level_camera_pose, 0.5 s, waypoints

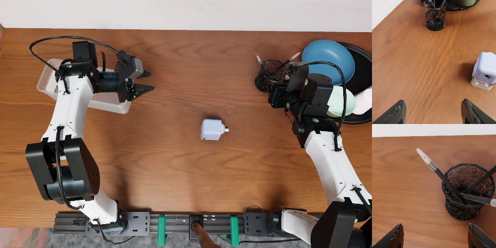R 287 705 380, -17 56 81, 99 13 11, 49. L -105 673 366, 87 43 24, 27 -1 -96, 43. Camera 895, 1 94 33, 100 -1 0
R572676345483556581599513511049 L474668342587543524527499404043

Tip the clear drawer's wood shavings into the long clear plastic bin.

R559681334440555558573508568063 L480675336587545520522502402054
